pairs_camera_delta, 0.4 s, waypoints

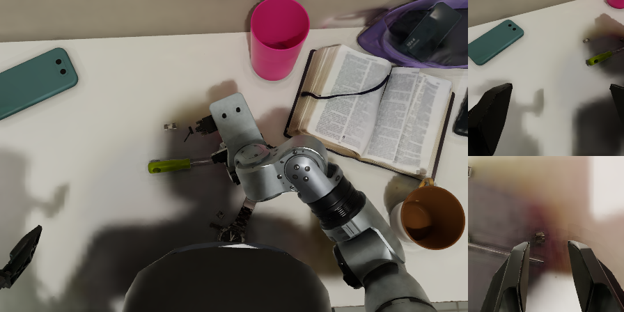R 4 -19 705, -19 -25 95, 92 -37 8, 29. L -273 77 527, 30 -62 72, 94 33 -10, 82. Camera 721, 0 -22 -98

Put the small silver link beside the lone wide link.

R: position x=-9 y=+0 z=+16 rotation rx=+0.6 ry=-0.1 rz=+0.0 grip=-2
